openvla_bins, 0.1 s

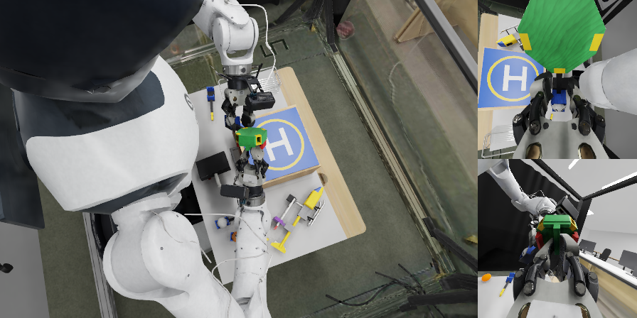R 34 -37 726, -4 -92 -40, 93 10 -34, 10. L 3 -94 774, 5 90 42, -91 22 -36, 29. Camera 1072, 0 -27 -96

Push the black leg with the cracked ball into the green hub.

128 128 128 128 128 128 0 128 129 128 128 128 129 68
